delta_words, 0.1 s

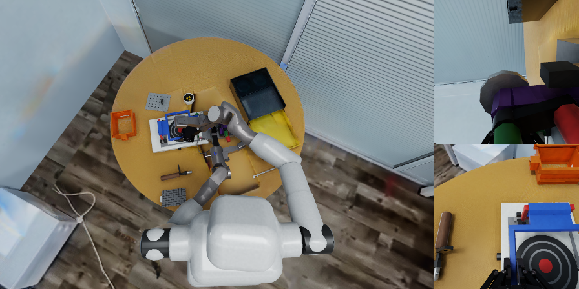R -167 1131 406, -70 70 -14, -18 1 98, 10. L -28 1133 492, -17 0 99, -6 100 -1, 12. Camera 1227, 0 95 31, 100 0 0

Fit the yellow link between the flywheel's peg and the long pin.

R tipaway 0 close 10 L left 2 down 5 tipnear 1 close 12
